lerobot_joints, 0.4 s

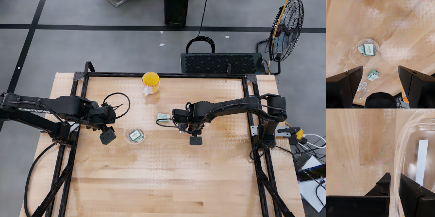R joints -6 106 68 -51 6 -7, 55 -138 47, 11 0 -99, 99 1 11, 8. L joints -2 67 60 -68 -10 -34, 16 233 175, 16 -26 -95, 83 55 -1, 56. Camera -291 -1 1050, 41 1 -91, 2 -100 0
{"right_j1.pos": -5.8, "right_j2.pos": 106.4, "right_j3.pos": 68.3, "right_j4.pos": -51.0, "right_j5.pos": 5.7, "right_j6.pos": -7.4, "right_grip.pos": 10, "left_j1.pos": -1.5, "left_j2.pos": 67.0, "left_j3.pos": 59.6, "left_j4.pos": -67.9, "left_j5.pos": -10.0, "left_j6.pos": -34.3, "left_grip.pos": 70}

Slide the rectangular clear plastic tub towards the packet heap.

{"right_j1.pos": 5.5, "right_j2.pos": 113.3, "right_j3.pos": 77.9, "right_j4.pos": -55.1, "right_j5.pos": 5.7, "right_j6.pos": 5.1, "right_grip.pos": 0, "left_j1.pos": -1.5, "left_j2.pos": 67.0, "left_j3.pos": 59.6, "left_j4.pos": -67.9, "left_j5.pos": -10.0, "left_j6.pos": -34.3, "left_grip.pos": 71}
